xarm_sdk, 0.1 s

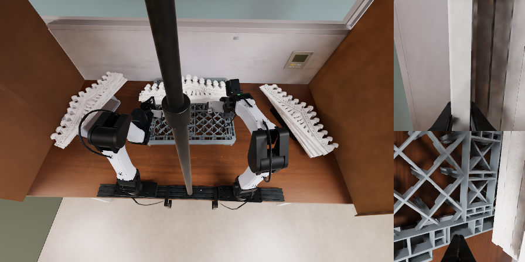R 397 -160 165, 48 16 -86, 86 8 50, 0. L 443 219 174, 100 -5 -2, -2 0 -100, 12. Camera -145 -47 863, 50 2 -86, 5 -100 0
right.set_servo_cartesian([397.1, -159.7, 165.5, 150.1, -5.9, 98.7])
right.set_gripper_position(0)
left.set_servo_cartesian([442.9, 219.2, 173.5, -91.0, 0.2, -93.1])
left.set_gripper_position(112)

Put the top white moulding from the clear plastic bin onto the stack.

right.set_servo_cartesian([397.2, -159.4, 165.5, 150.1, -6.0, 98.8])
left.set_servo_cartesian([443.0, 218.5, 174.5, -90.7, 0.3, -93.5])
left.set_gripper_position(0)
